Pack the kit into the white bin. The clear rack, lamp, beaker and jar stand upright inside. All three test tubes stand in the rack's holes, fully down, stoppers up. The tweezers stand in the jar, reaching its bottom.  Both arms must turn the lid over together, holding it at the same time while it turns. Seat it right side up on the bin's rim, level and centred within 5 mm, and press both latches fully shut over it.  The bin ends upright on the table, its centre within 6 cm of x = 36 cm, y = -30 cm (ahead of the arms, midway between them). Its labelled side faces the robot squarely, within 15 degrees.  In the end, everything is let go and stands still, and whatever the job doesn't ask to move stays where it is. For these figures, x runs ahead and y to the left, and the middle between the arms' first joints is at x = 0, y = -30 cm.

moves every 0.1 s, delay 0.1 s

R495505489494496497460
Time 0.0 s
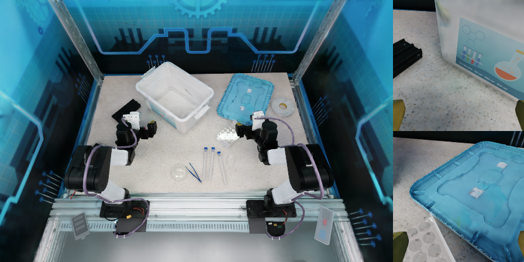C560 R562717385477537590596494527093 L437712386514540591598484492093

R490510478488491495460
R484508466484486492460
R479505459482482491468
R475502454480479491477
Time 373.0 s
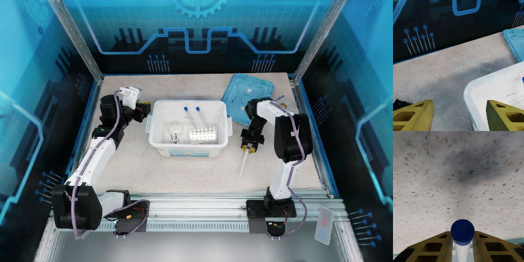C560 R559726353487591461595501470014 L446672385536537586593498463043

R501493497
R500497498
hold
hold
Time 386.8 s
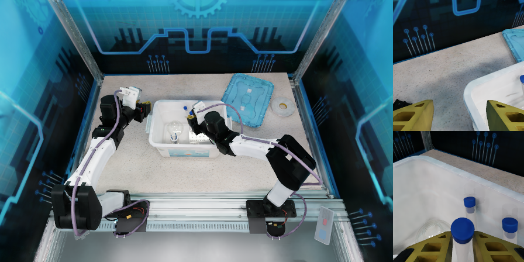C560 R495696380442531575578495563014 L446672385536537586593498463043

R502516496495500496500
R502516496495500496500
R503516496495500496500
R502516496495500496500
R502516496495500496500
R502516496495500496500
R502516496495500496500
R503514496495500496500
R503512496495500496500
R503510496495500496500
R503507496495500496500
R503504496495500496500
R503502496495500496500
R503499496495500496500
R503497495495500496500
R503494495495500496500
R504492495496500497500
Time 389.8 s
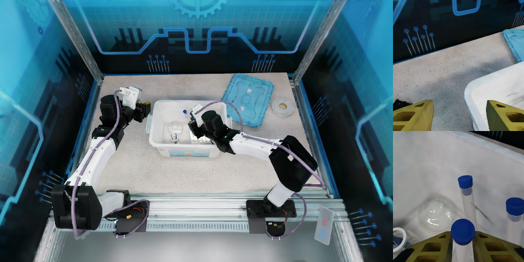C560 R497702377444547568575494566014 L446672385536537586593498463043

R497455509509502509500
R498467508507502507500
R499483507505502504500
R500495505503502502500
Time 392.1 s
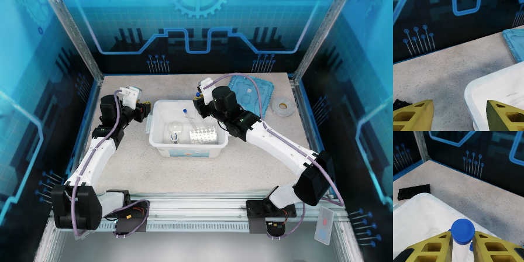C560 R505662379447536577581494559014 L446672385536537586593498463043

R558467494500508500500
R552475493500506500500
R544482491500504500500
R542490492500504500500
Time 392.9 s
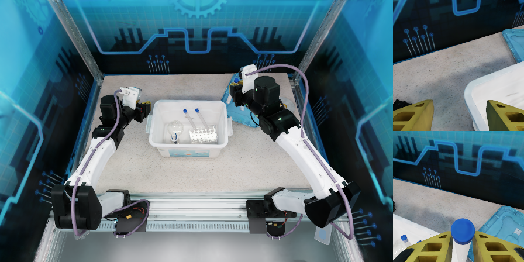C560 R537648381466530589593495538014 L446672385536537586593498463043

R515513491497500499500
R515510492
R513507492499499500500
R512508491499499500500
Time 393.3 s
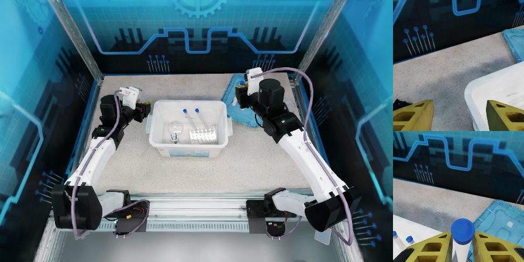C560 R543651381470532590594494533014 L446672385536537586593498463043

R510509492
R509507492500498500500
R506504493
R504501493501497500500
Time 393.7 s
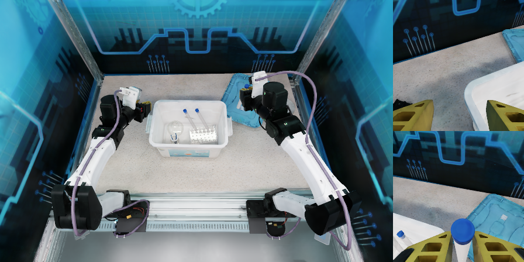C560 R547655381473534590595494531014 L446672385536537586593498463043

R503500493
R503501493501498500500
R504503493
R504503493500498500500
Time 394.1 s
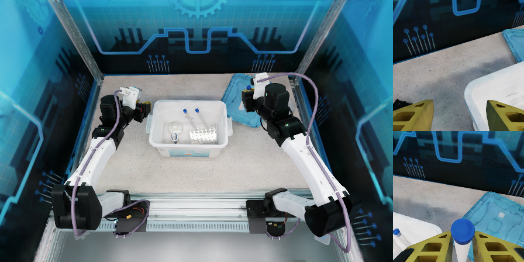C560 R549657381474535590595494530014 L446672385536537586593498463043

R503501494
R500498494501497501500
R498498493501497501500
R498498493501497501500
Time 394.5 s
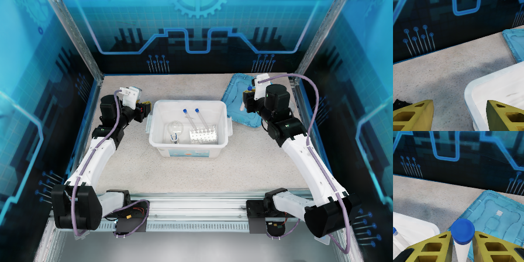C560 R550658381475535590596494529014 L446672385536537586593498463043

R498498493501497501500
R498497494501497501500
R498497495501497501500
R498498497
R499501498
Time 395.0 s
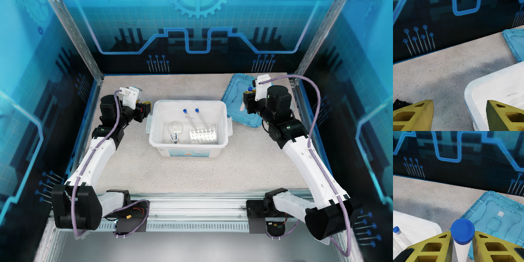C560 R550657379473534590595495530014 L446672385536537586593498463043

R499502500
hold
hold
hold
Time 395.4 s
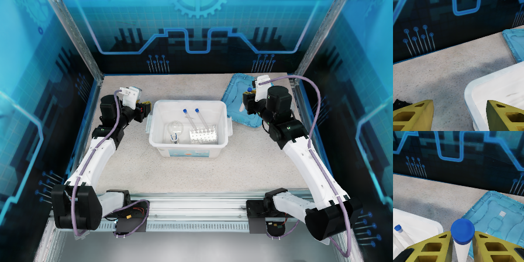C560 R550657379472534590595495531014 L446672385536537586593498463043

R491485502499508500500
R482471503498515500500
R470467505499519501500
R470474506500522503500
R480491506498524503500
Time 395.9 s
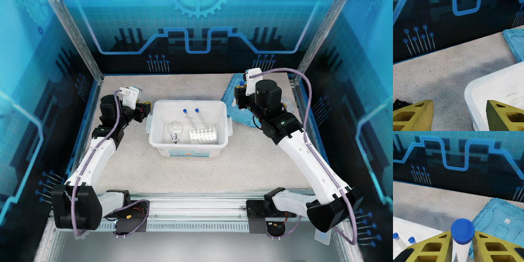C560 R539648379475532592596495528014 L446672385536537586593498463043

R481506506497521503500
R479511505499517504500
R474514503500513504500
R479509504501510504500
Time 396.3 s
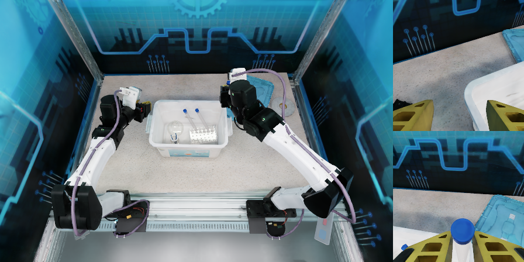C560 R528650380485534593599498517014 L446672385536537586593498463043

R479514505502509505500
R479519505502508506500
R473528504501507506500
R479527504500506504500
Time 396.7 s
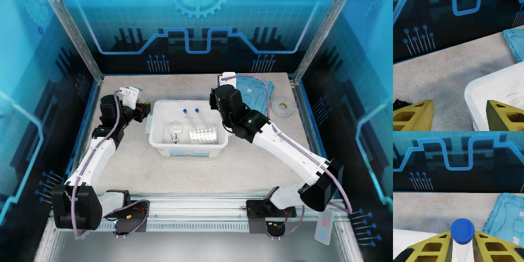C560 R520654380486532594599502514014 L446672385536537586593498463043

R483533503498505501500
R486535501498505500500
R484542499497504498500
R485539499496503497500
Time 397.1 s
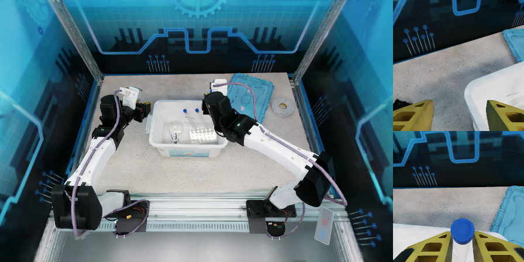C560 R514663380486533593599504514014 L446672385536537586593498463043

R489539498496502496500
R493536498496502495500
R494535497497502495500
R494534498497502495500
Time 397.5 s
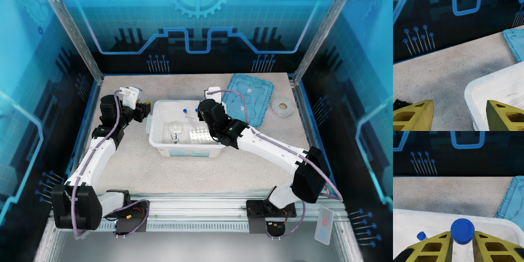C560 R511673380485538591599501515014 L446672385536537586593498463043

R495530498498502497500
R496526499499503498500
R496525499500503498500
R496525500500503498500
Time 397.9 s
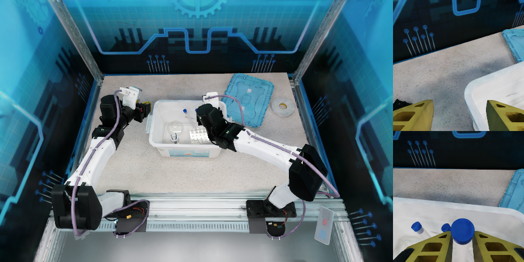C560 R510680379486540591599499516014 L446672385536537586593498463043

R498527499499503498500
R499525499499503498500
R500522499499503498500
R500520499499503497500
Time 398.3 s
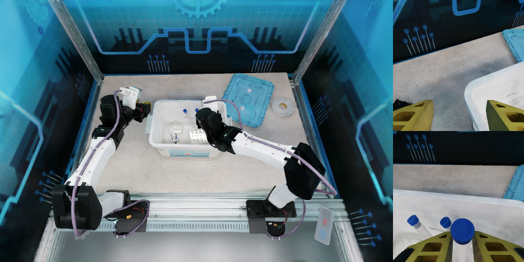C560 R509686379485540591599499516014 L446672385536537586593498463043

R500519498498503497500
R501519498498503496500
R502520497498503495500
R502522497497503495500
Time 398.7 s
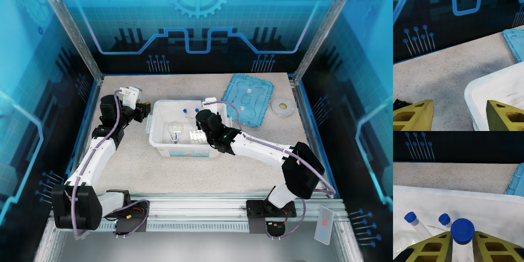C560 R509688379486540590599499516014 L446672385536537586593498463043

R502522497497503495500
R502518497497503495500
R502515497498503496500
R502513498498503496500
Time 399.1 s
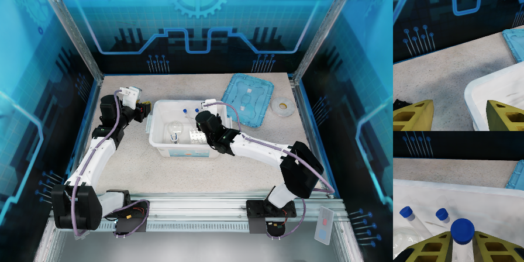C560 R510690379486541590599498516014 L446672385536537586593498463043

R502513498498503496500
R501513498498503496500
R501513498498503496500
R502511498499503497500
R503507498499503498500
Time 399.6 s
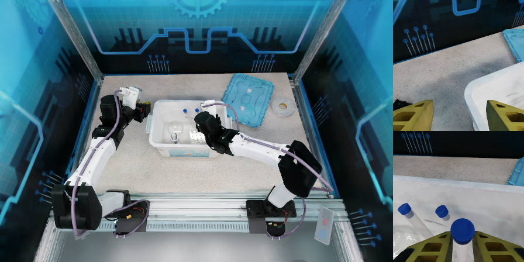C560 R509692379487543590599496516014 L446672385536537586593498463043

R504504499
R503503499
R502503499
R501502499
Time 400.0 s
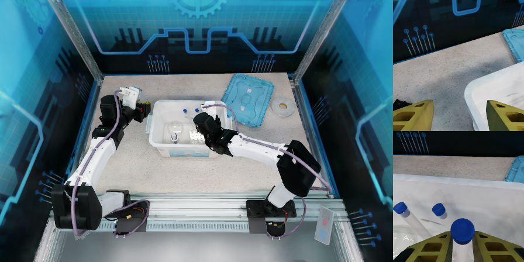C560 R510693378490543590599496513014 L446672385536537586593498463043

hold
hold
hold
hold
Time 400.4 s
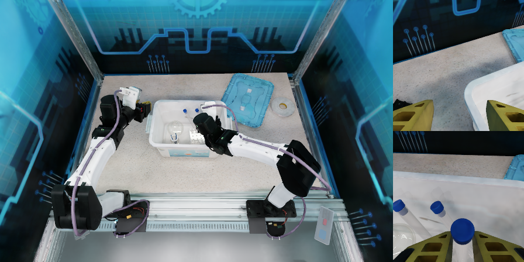C560 R510694378490543590599495513014 L446672385536537586593498463043

hold
R505487495496499494500
R512474490491499489500
R510448491492499491500
R507426493496499496500
R506419490496499501500
